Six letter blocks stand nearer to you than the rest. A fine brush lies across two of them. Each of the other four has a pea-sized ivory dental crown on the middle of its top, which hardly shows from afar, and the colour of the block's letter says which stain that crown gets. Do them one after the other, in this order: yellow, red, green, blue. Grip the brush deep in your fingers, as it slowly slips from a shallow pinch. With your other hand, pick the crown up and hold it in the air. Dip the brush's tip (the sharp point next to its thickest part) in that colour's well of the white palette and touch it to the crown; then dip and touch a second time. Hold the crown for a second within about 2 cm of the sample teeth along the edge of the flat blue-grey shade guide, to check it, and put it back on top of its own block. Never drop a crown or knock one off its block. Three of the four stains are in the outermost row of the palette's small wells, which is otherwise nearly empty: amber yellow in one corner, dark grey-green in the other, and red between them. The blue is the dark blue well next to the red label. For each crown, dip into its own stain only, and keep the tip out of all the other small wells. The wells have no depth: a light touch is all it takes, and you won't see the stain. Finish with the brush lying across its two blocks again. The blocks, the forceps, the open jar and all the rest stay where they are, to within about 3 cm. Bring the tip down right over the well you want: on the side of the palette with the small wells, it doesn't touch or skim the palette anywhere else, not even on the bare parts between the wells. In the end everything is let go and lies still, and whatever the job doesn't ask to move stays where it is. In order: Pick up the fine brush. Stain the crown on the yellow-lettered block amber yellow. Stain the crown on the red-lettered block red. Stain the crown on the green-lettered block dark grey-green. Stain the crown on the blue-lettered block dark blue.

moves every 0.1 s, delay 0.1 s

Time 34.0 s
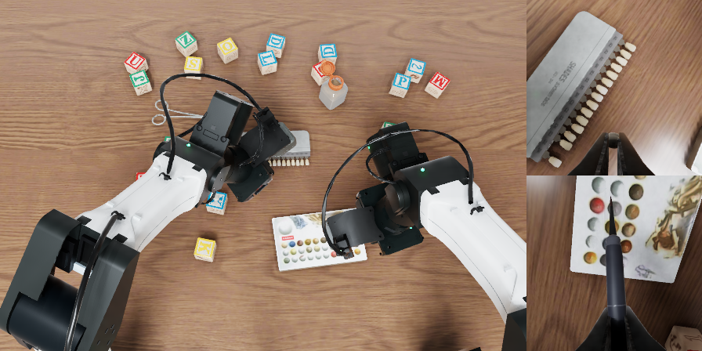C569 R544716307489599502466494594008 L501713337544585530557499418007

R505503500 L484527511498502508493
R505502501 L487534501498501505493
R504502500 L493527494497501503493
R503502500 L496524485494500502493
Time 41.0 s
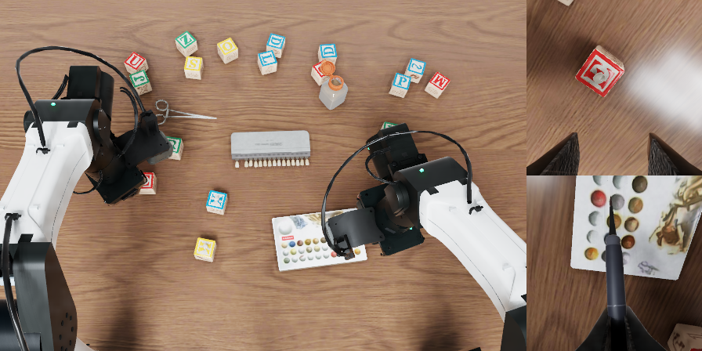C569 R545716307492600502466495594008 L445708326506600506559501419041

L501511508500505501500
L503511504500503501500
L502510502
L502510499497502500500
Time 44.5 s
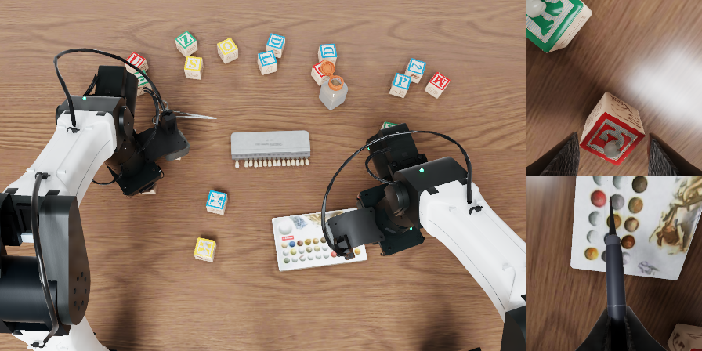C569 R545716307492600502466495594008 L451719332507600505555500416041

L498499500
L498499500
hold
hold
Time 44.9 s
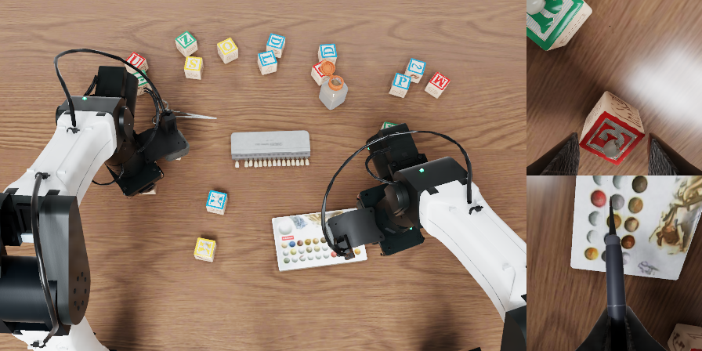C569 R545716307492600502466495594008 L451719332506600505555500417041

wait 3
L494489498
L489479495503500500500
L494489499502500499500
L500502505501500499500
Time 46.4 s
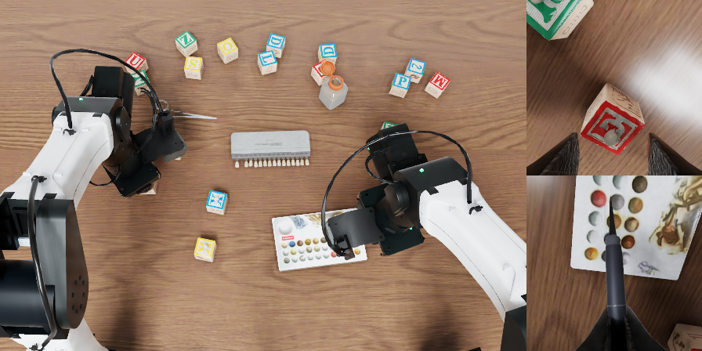C569 R545716307491600502466495594008 L450718331506600505556501417041

L501499502
L501499503
L501498503
L501498503
L501498503
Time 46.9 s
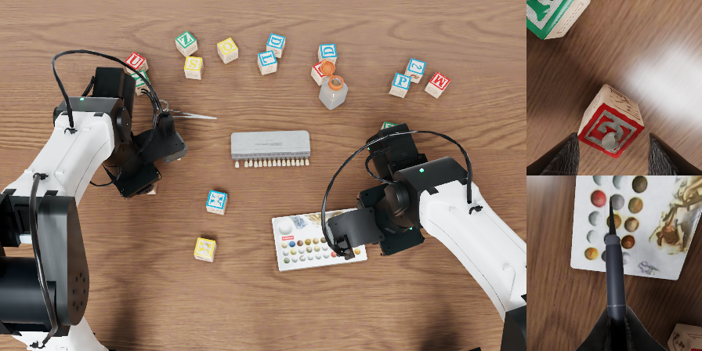C569 R545716307491600502466495594008 L450719331506600504556500417041

L501498503
L501498502
L500499502
hold
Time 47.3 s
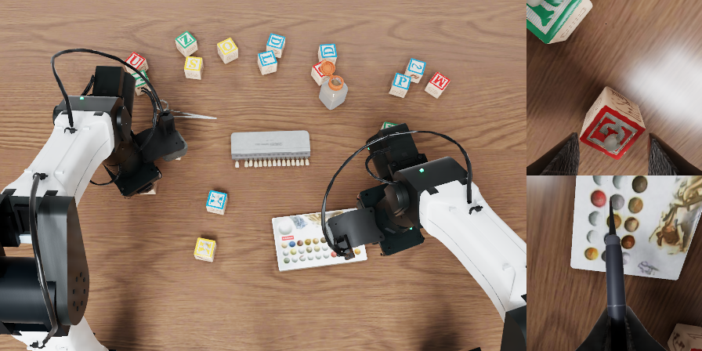C569 R545716307491600502466495594008 L450719332507600504555500417041

hold
hold
hold
L500500500500501500460
L500500500500501500460
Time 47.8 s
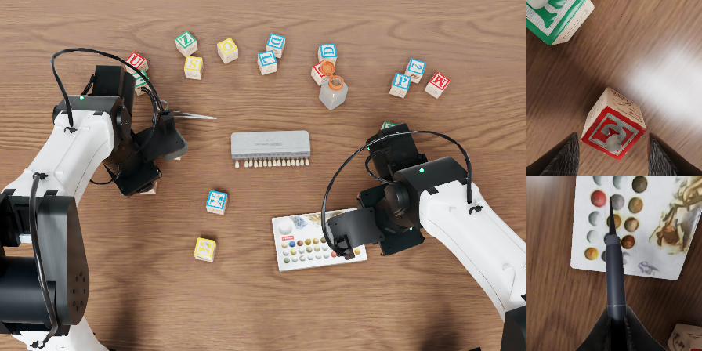C569 R545716307491600502466495594008 L450719332507600505555500417041

L500500500500500500482
L500500500500500500492
L500500499500500500492
L500500499500500500492
L500484503506500500492
L500469507511500500492
L507465499509500496492
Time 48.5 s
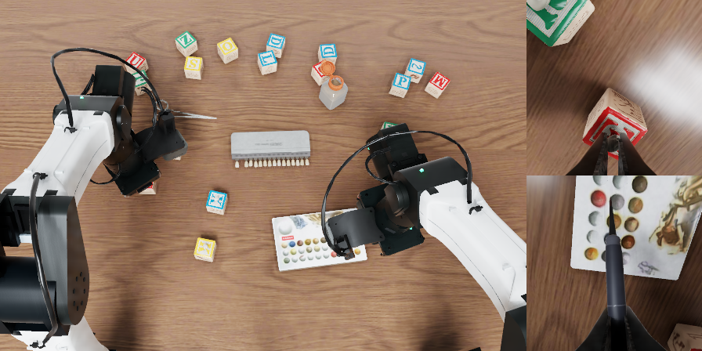C569 R545716307491600502466495594008 L450718332507600506555501416008

L514465489505501493492
L533476481507504485492
L549484479512506478492
L564489466513509472492
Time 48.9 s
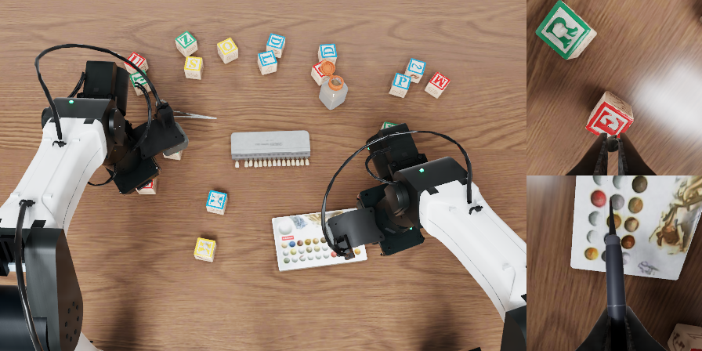C569 R545716307491600502466495594008 L454710332515598516554505416008

L572492454510510469492
L574494448508510467492
L573494446506510467492
L570495445504510467492
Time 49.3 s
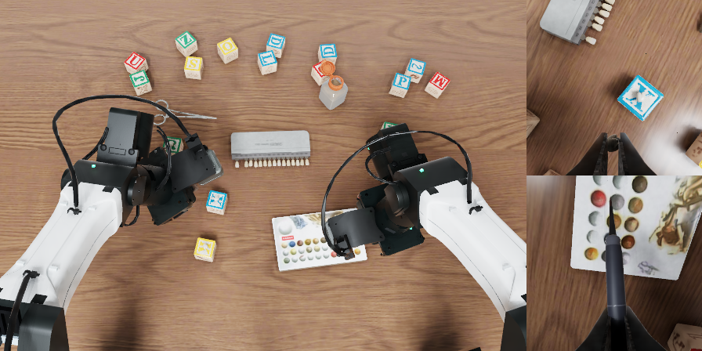C569 R545716307491600502466495594008 L476708323545584531544509411008

L568496444502510467492
L560507444496509471492
L552519444490508477492
L542521452490504482492
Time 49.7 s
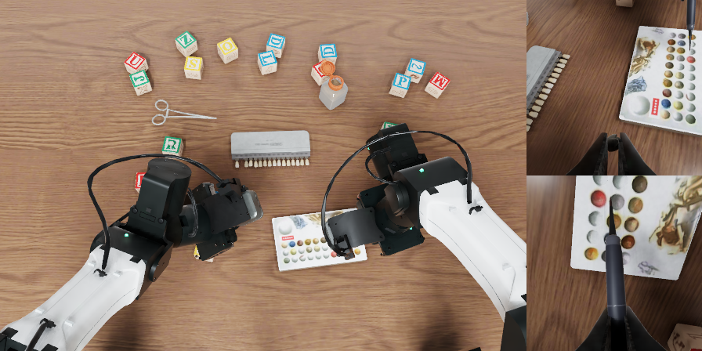C569 R545716307491600502466495594008 L496705312572561534535510407008

L535522460491501485492
R501504499498500499492 L530518465493500486492
R501508498496500498492 L528518468493500488492
R502509498496500498492 L520519473492499492492
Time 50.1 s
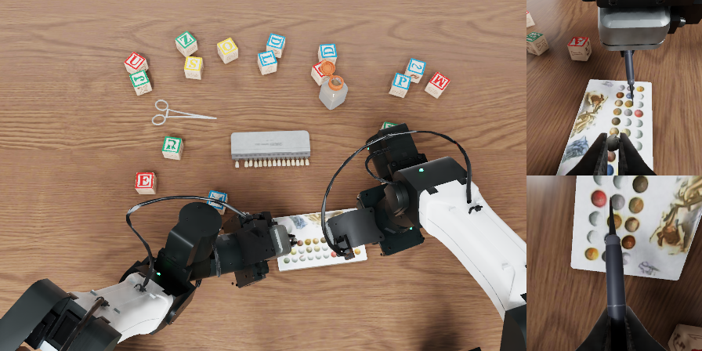C569 R545717306492600501466496594008 L515706301589537528527508404008

R502507499497500498492 L514518479492498495492
R501503501 L504515487493496499492
R501501501 L497513492493495501492
R501500502 L493510496495495502492
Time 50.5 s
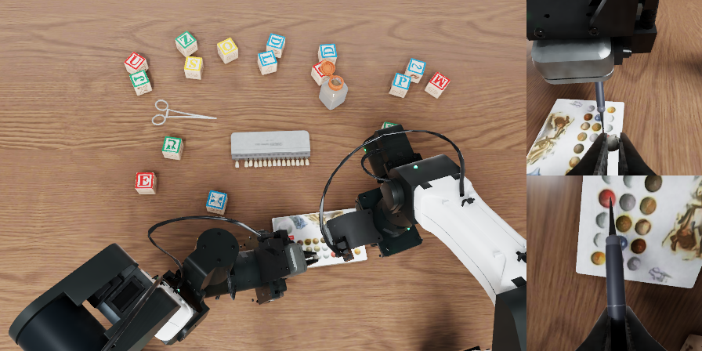C569 R545719306493600498466500594008 L521708295592529524524504403008

R501499502 L493509496496496502492
R501499502 L493509495496497503492
R501499502 L493509495496497503492
R501499502 L495505496498498502492
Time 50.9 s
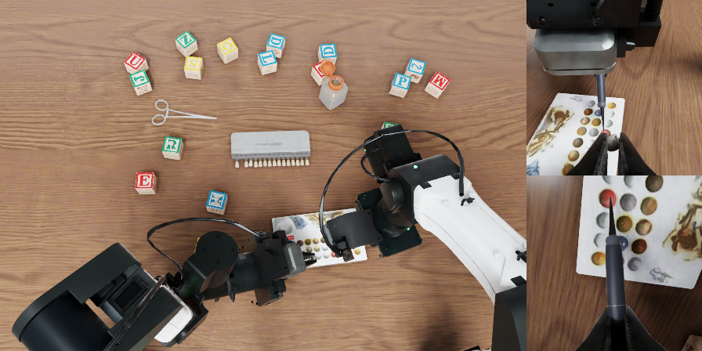C569 R545720306493600498466500594008 L520710295591531526527501404008

R501499502 L498502498
R500499502
R500499502
R500499502 L500498500
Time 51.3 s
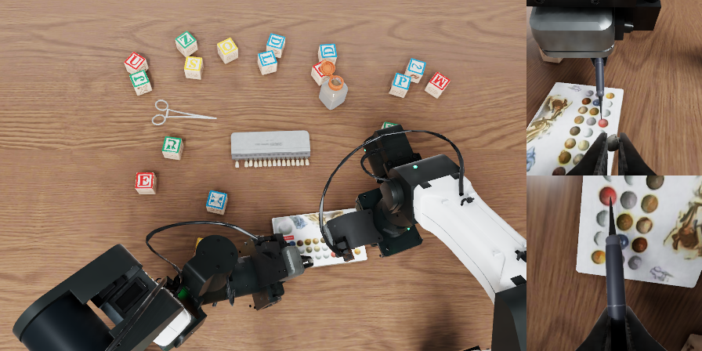C569 R546720306494600498466500594008 L520711294591533527528500404008

R500499502 L500498500
R499499502 L500498500
L500498500
L500498500
L500498500
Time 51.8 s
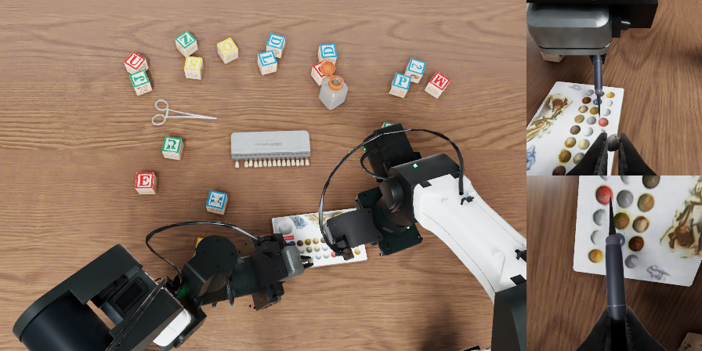C569 R545719306494600498466500594008 L520711294590533527529500404008

L500498500
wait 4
R501502498499500500492
R501505496498500500492
R502507494497500499492
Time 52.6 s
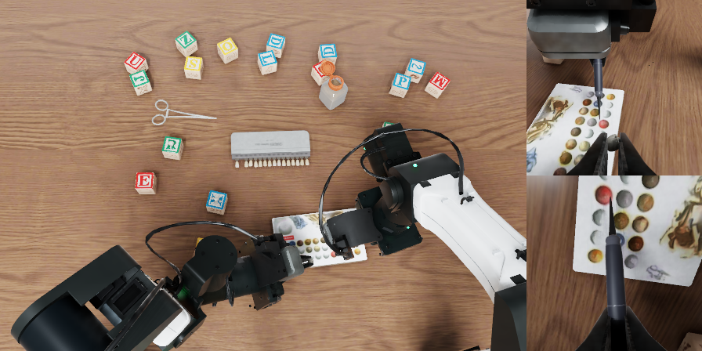C569 R545720306494600498466500594008 L520711294591532527529501404008

R502507493496500499492
R502508492496500499492
R502508493496500499492
R503509492496500499492
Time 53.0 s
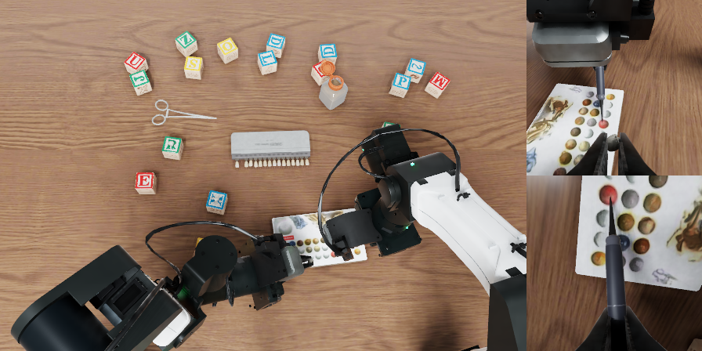C569 R546721306494600496466502594008 L520711294591532527528501404008

R500500500500500500492
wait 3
R498485505507500502492
R496470510514500504492
R494462510512500508492
R492461506506499511492
R488466496497499516492
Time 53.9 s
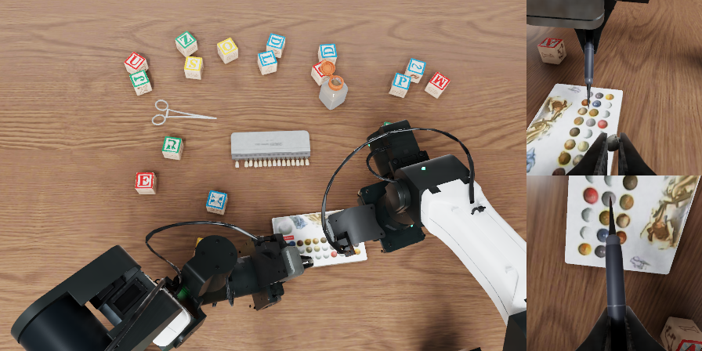C569 R545713308491599504466493594008 L520711294591532527528500404008

R484468489494498520492
R477468486495497523492
R471468485496496524492
R470482484500497519492
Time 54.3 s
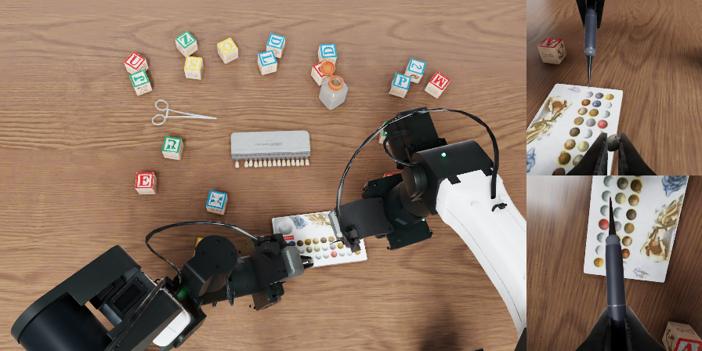C569 R541705305476597496468496595008 L520711294591532527528500404008

R471496484503497514492
R483509485500499506492
R495518484493500499492
R501515490494501498492
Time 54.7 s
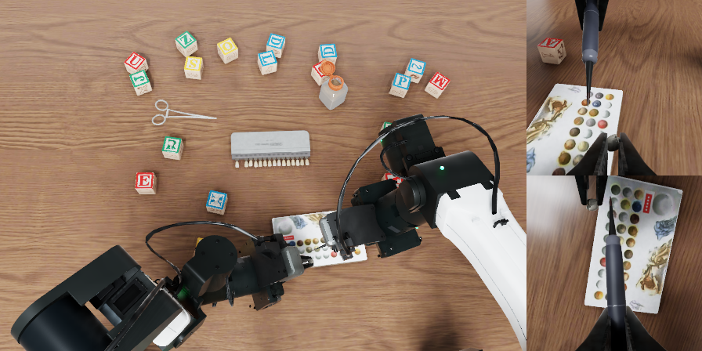C569 R534704302466594497466491594008 L520711294591532527528500404008

R501512492495501499492
R501507493
R500506493
R500506493
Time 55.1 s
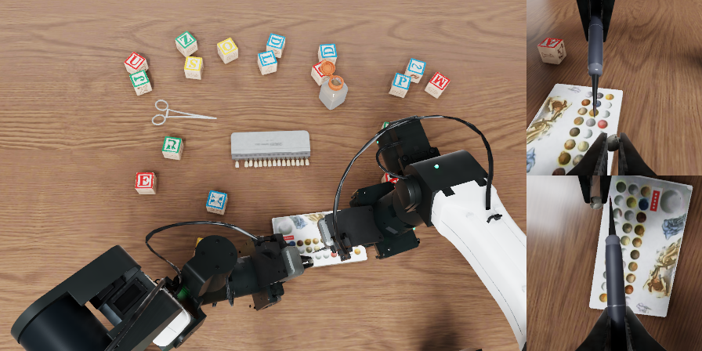C569 R535705301467594494467494594008 L520711294591532527528500404008

R500506493
R500504494
R499502496
R499501498
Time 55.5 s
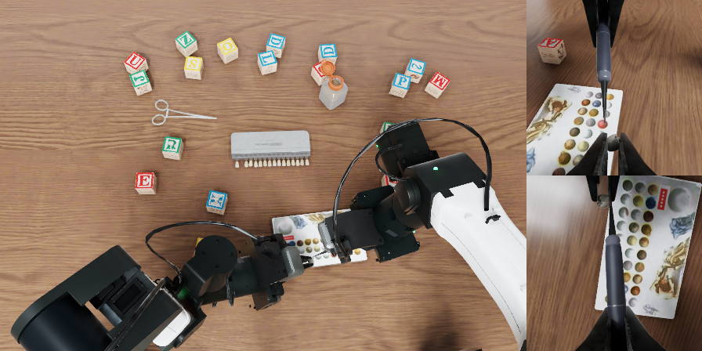C569 R535707300468594493467496594008 L520711294591532527528500404008

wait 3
R499502499499499500492
R499506498498499499492
R499507499
R500508498497499499492
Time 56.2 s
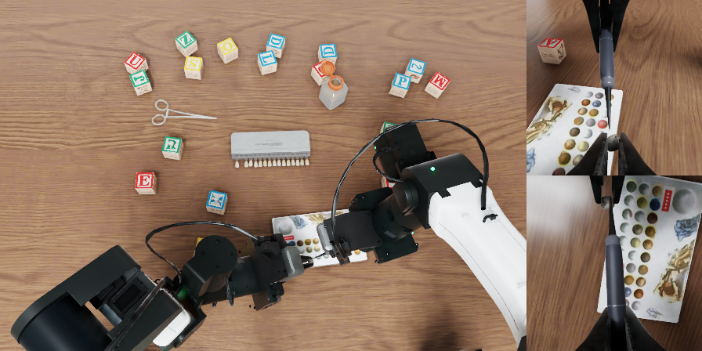C569 R535707300468594492467497594008 L520711294591532527528500404008

R501508498496500499492
R501507498496500499492
R501507499496500499492
R501506499497500499492
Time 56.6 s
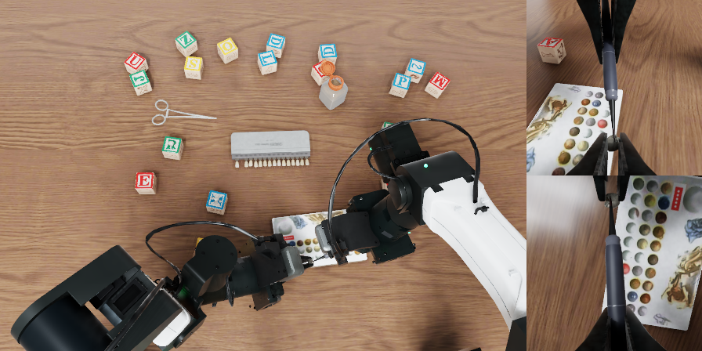C569 R535710299469594488466501594008 L520711294591533527528500404008

R502507499496500498492
R500500500500500500492 L501498500
R500500500500500500492 L501497501
L501497502
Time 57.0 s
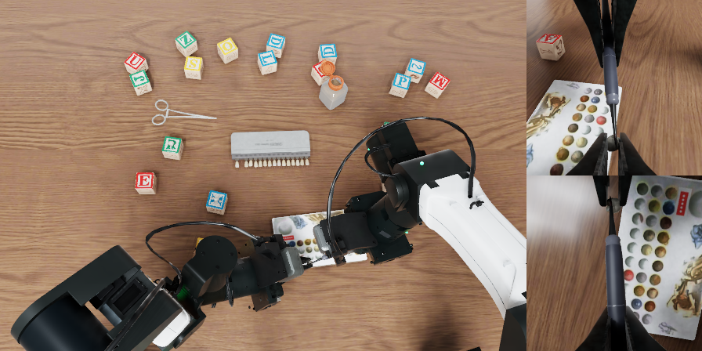C569 R534711298467593485466504594008 L519712294590534526528500404008

L501497501
R500487503507500501492 L501498501
R500475505513500503492 L501498501
R509478510509500502492
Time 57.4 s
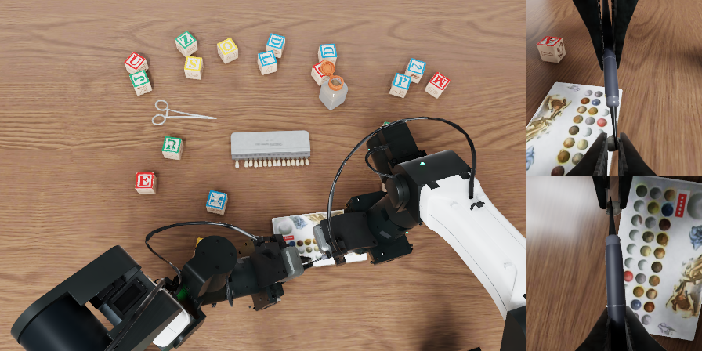C569 R533711298467593485467503594008 L519711294591533527528500404008

R519487514503500500492
R528505517503500492492
R531515521507498486492
R527517520511498479492
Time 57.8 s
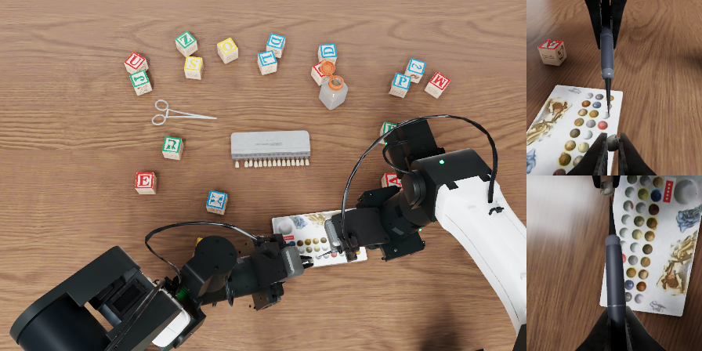C569 R538708301467594491468498595008 L520711294591532527528501404008

R524520516511500474492
R520520509508501478492
R516519505504502484492
R514513503501503490492
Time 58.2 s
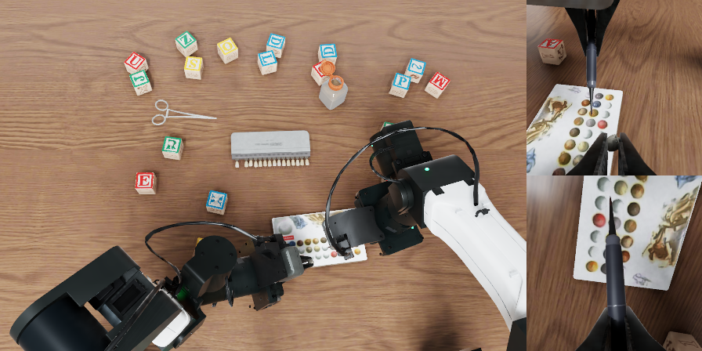C569 R542714306485599502465493593008 L520711294591532527528501404008

R510506502501502493492
R507502502501501496492
R505501502501500497492
R504500502
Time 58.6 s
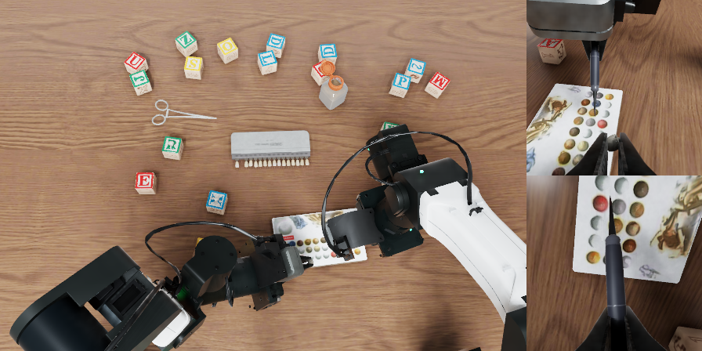C569 R544717306490600502466495594008 L520711294591532527528500404008

R504500502
R503500502
R502500501
hold
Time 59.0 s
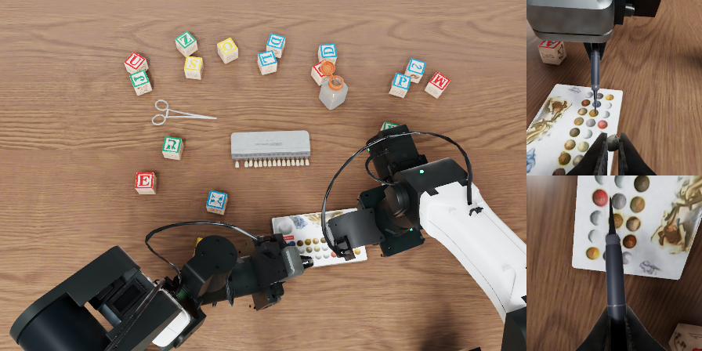C569 R545717306492600503466495594008 L520711294591532527528500404008

hold
hold
hold
R500504500499500500492
R500507499497500499492
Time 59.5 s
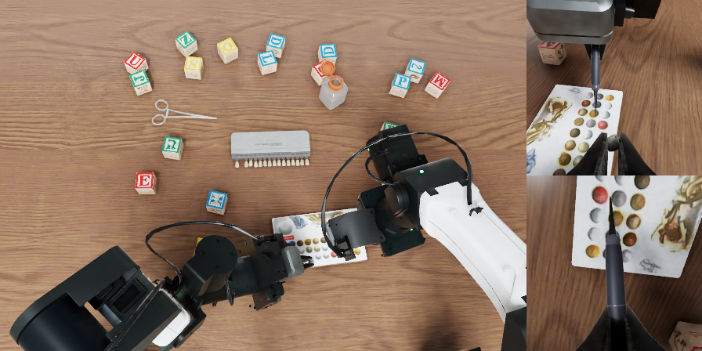C569 R545717307493600503466495594008 L520711294591532527528501404008

R501509498496500499492
R501507498497500499492
R500503499
hold
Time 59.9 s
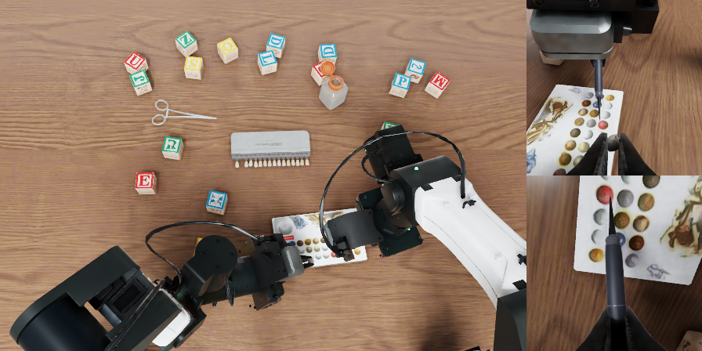C569 R546719306494600499466498594008 L520711294591532527528501404008

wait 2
R500503499498500500492
R500505498
R500507498497500499492
R501506497497500499492
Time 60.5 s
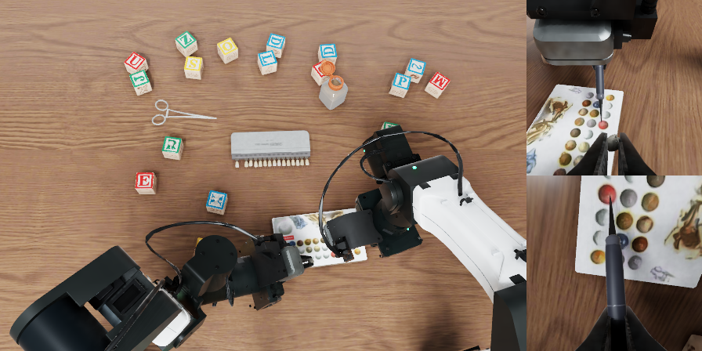C569 R546720306494600498466500594008 L520711294591532527528501404008

R501507496496500499492
R500500500500500500492
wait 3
R498485505507500502492
R496470510513500504492
R494462510511500508492
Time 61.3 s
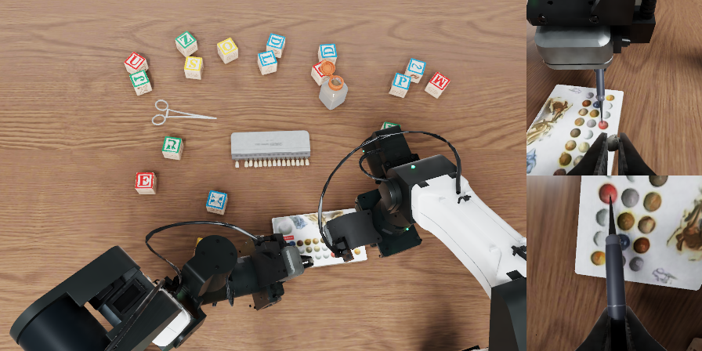C569 R546720306494600499466499594008 L520711294591532527528501404008

R492461507506499511492
R487463500498499516492
R482460496495498521492
R475460493496498524492
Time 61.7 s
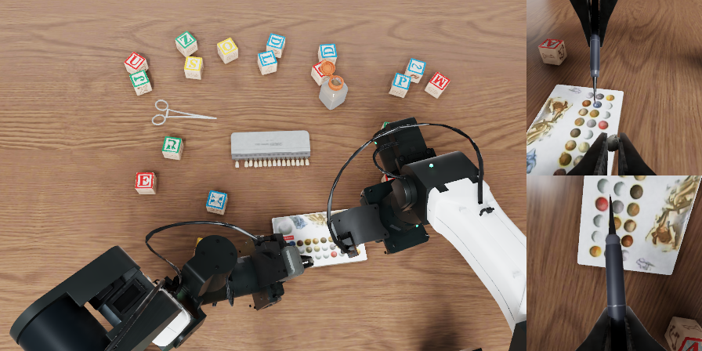C569 R544711305486599499467496594008 L520711294591532527528501404008

R470462492497497525492
R469477491501498520492
R470490491505498515492
R482503492502500506492
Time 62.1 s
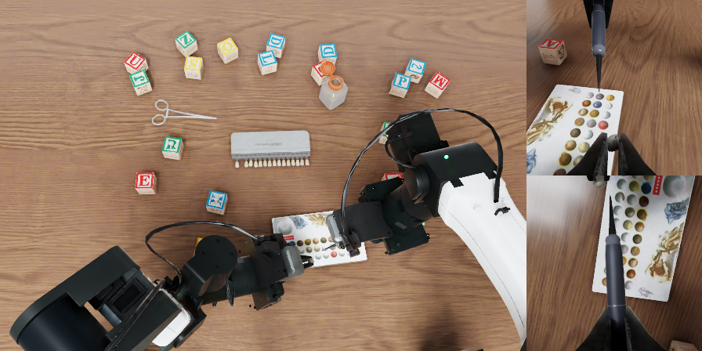C569 R538704302470595493467496594008 L520711294591532527528501404008

R494512490495501500492
R500508496495502499492
R500506498496502499492
R500501498
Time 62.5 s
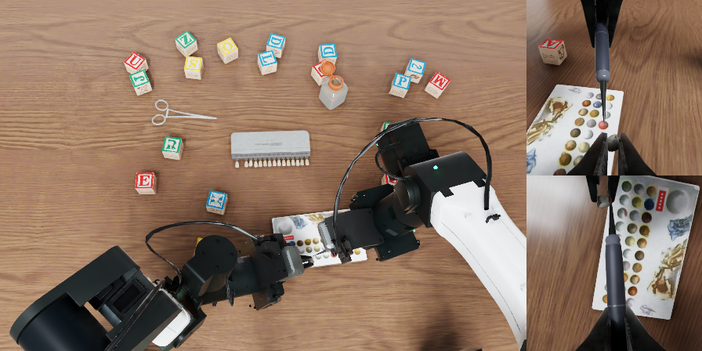C569 R535707301467594493465495594008 L520711294591532527528501404008

R499500499
hold
hold
hold
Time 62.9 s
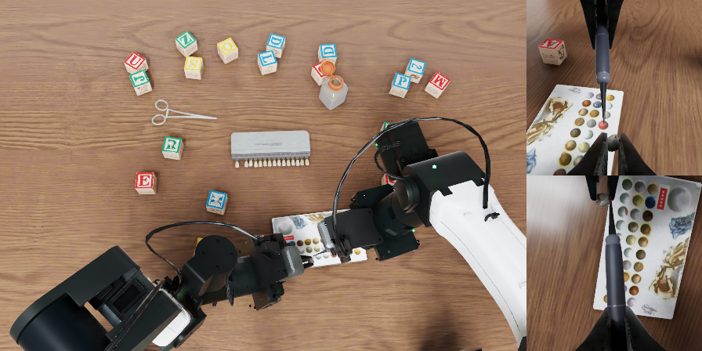C569 R535707301468594493466496594008 L520711294591532527528501404008

hold
R499502498499500500492
R499505497497500500492
R500506497497499500492
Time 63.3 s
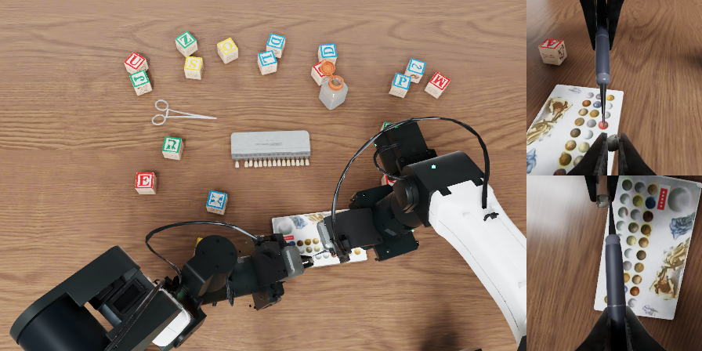C569 R535707300468594492467497594008 L520711294591532527528501404008

R500508497496499500492
R500508497496499500492
R500508497496500500492
R500507497497499500492
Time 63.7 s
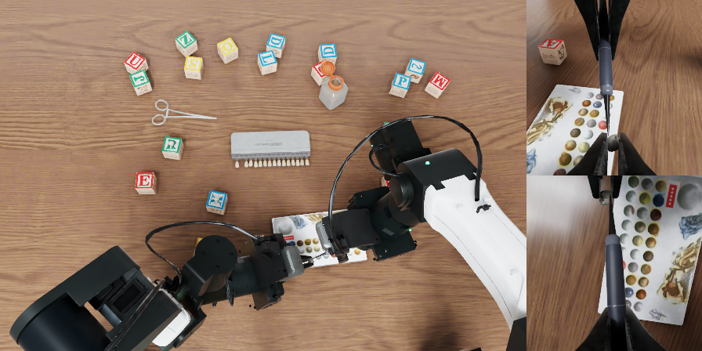C569 R535710300469594488467501594008 L520711294591532527528501404008

R500507497497499500492
R500508496496499500492
R500509496495499499492
R500500500500500500492 L500498500
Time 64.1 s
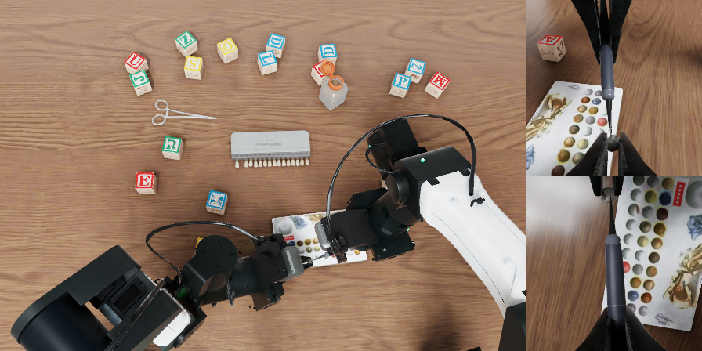C569 R535711299470594486467504594008 L519711294590533527528500404008

R500500500500500500492 L501496501
L501495501
L501495501
R499487503507499502492 L501496501
